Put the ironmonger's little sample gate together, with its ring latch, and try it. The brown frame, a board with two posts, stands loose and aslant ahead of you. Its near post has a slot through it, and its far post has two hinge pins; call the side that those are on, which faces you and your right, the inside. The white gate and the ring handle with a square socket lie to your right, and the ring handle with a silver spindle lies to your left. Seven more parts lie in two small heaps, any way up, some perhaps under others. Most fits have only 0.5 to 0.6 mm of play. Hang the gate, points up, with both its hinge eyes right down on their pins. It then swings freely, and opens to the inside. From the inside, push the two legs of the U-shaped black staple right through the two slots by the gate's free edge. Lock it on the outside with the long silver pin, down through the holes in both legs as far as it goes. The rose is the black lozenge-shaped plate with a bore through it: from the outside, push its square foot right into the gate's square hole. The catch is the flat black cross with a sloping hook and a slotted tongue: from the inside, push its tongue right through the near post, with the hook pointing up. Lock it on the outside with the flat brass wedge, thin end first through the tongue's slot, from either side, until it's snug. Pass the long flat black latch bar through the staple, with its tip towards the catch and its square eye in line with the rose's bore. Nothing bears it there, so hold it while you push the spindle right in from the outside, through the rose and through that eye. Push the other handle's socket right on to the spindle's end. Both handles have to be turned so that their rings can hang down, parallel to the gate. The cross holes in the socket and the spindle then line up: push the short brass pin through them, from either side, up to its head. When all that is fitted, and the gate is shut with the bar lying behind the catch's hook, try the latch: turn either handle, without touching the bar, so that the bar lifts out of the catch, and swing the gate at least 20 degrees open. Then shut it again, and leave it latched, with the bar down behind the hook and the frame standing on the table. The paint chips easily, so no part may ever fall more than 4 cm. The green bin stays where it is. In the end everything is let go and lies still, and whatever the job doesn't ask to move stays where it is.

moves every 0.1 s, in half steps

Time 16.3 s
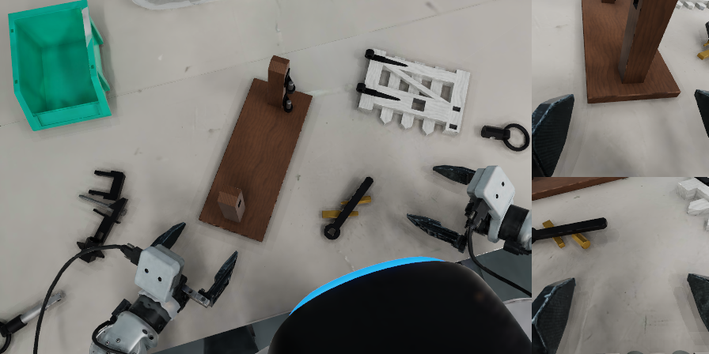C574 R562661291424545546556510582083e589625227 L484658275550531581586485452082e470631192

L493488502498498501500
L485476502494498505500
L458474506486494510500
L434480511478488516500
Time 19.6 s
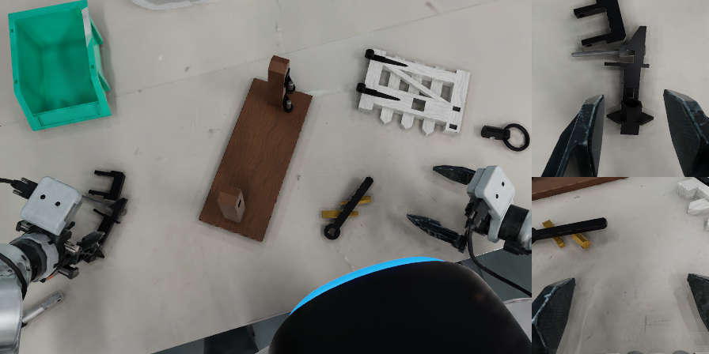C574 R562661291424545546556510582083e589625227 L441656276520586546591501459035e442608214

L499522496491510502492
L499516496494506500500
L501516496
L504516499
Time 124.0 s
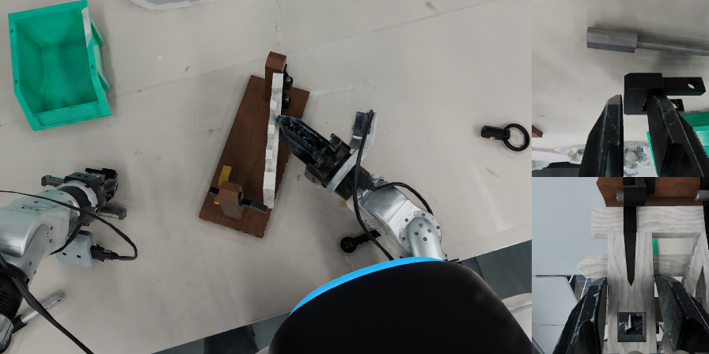C574 R508641310425500566500600500034e558642239 L448661298510588546402501519014e441595235

L503494505
L502494507
L503494505
L503496505
L501496502
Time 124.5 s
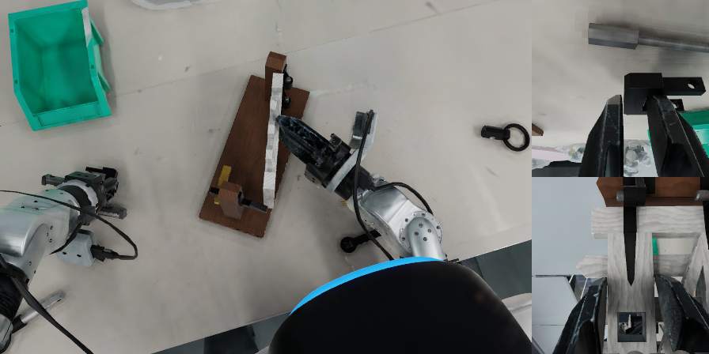C574 R508641310425500566500600500034e558642239 L448660298510588546402501519014e441595235

hold
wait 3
R500500500500500500516 L510492495497500495490
R500500500499500502516 L521484487495500490490
R500498500501500502512 L540480472488498478490
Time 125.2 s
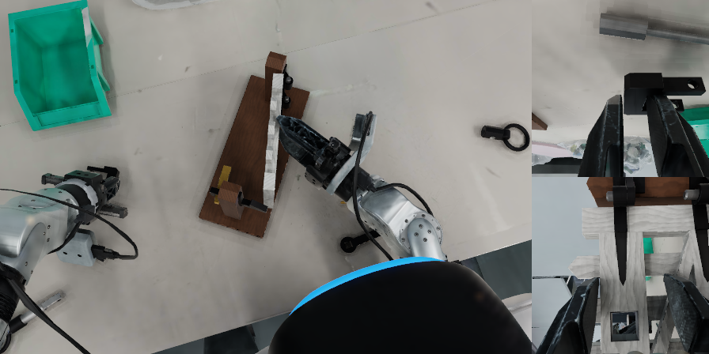C574 R508642310425502566501600498047e559642239 L450658297514588545402505519014e441594234

R499488502 L556482461483498468490
R505490497 L576480448476496455490
R511492493 L587476441473496450490
R523492480 L594472439471496445490
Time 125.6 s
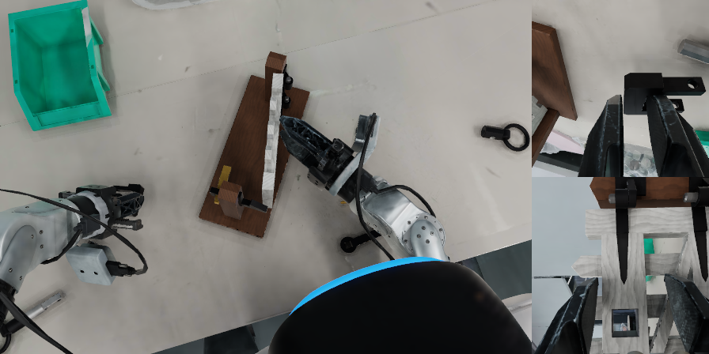C574 R510642309425501567501600499048e560642238 L462654289534587535406532514014e441591232

R533488468 L596472437471498443490
R528462463522494503500 L597472442469496443490
R520436462539490501500 L596472445469496443490
R509416463556484500500 L597476448468496440490
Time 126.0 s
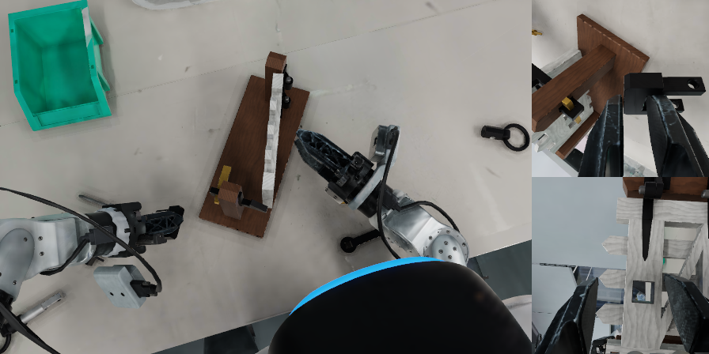C574 R514636303423492563500599513048e565641234 L477648280561576523421562504014e441591230

R505408462565484499500 L597478450467496438490
R500404465570482498500 L599482457465496435490
R500406466570482496500 L597484463465496435490
R500408466570482496505 L592486472463494435490
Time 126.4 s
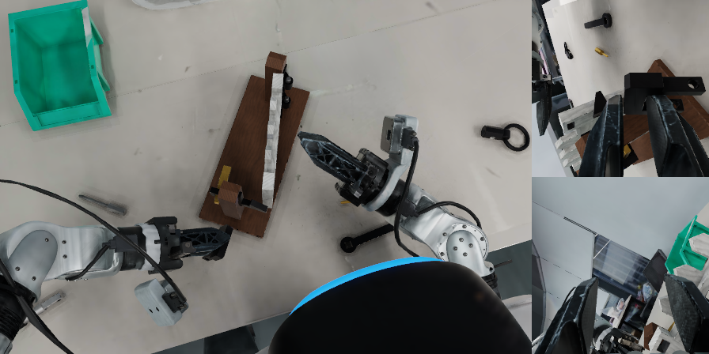C574 R514620297416470545497585552048e569640237 L494645273585552512449585490014e441595233

R500410466571484499505 L588486479465492435490
R500418466573482499500 L576488485469492445490
R501424469575482500500 L563488486473494452490
R503440470577480500500 L547492489478496462490e510546509
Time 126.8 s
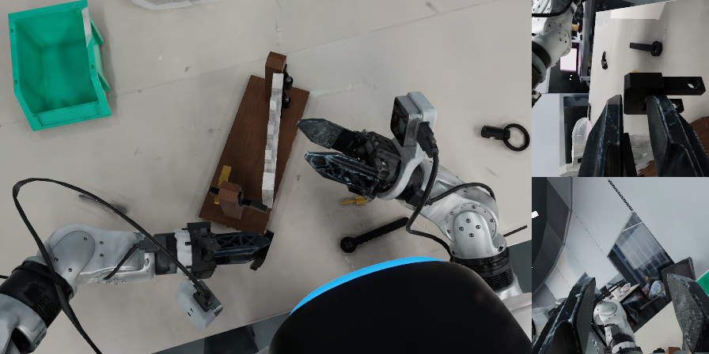C574 R513606291412456515487554583052e572639246 L507644272596526509478594474014e442603237

R503450470577480500500 L539494489480496469490e511542505
R503470476577480500500 L530490492485498474490
R503482476577478502500 L526488495489498480490
R503496478575476502500 L516492494492500485490
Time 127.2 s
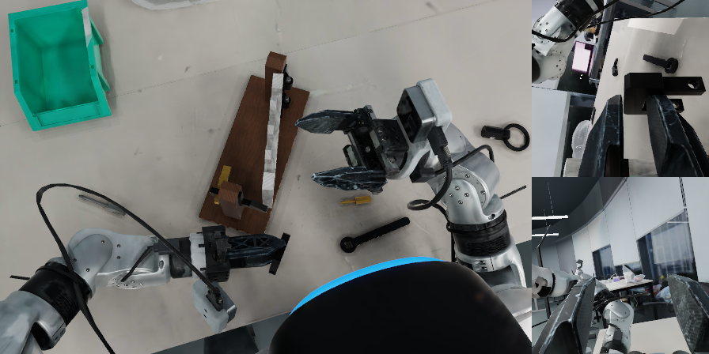C574 R513599285413454479472509596052e572637257 L511643271598515510489594468014e444608238

R502504480575476502500 L510494495493500489490
R501514482575476502505 L506496494494500494490
R501522484577474502505 L507498492494502494490
R502528486577474500500 L507496492495502494490
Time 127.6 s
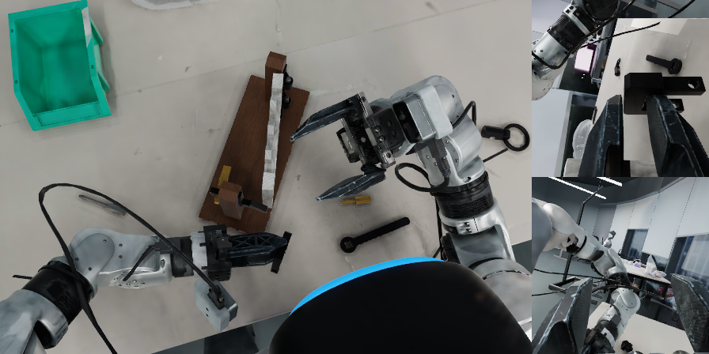C574 R513601282422470446456465583056e569632268 L512643272599513510491594468014e444608238

R502532488577472502500e525432570 L507498492495502494490
R502536488575472502500 L505498491
R503534489573468507500 L504498493
R502536488570468511500 L504498495
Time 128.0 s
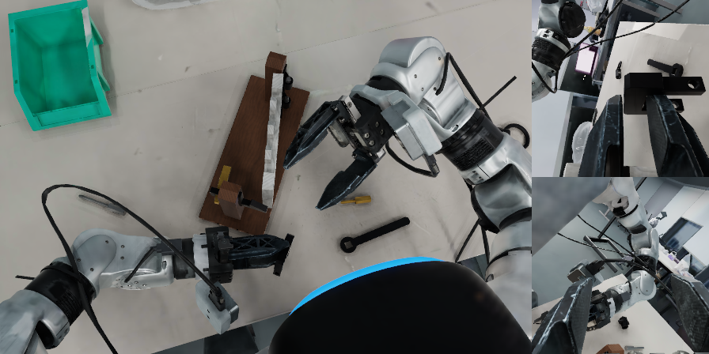C574 R513606279436504424442433546056e572616282 L512642271599511509492594466014e444609238

R504540493568470510500
R504544493567470508500
R504546495569472506500
R503546497571472507500
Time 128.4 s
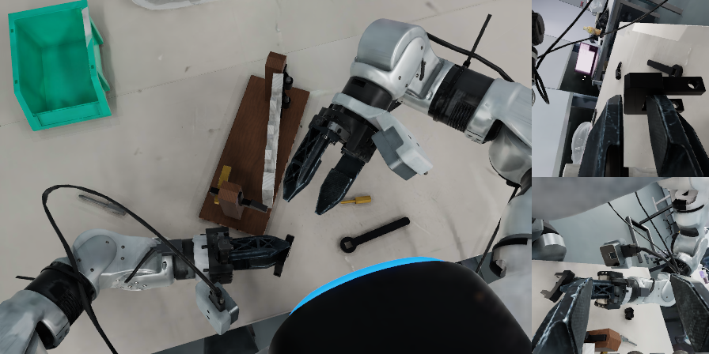C574 R513614276452535419439421502056e568600289 L512642271599511509493594466014e444609238

R501544498577470507500
R498540501581468508500
R494536500581468510500e486466506
R492536500581468510500e490472505
